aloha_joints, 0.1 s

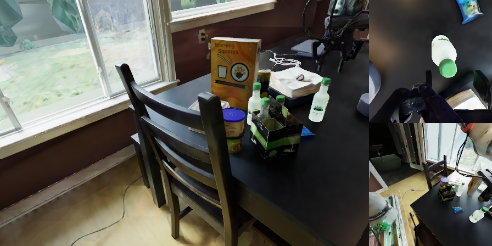R joints -7 25 -28 -103 11 125 4, 547 -344 204, 1 -2 -100, 68 73 -1, 56. Camera 92 401 489, 78 -33 -54, -43 -90 -8
[-0.124, 0.428, -0.495, -1.799, 0.194, 2.187, 0.072, 0.63]

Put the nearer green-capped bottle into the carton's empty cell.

[-0.132, 0.439, -0.496, -1.768, 0.208, 2.146, 0.081, 0.63]
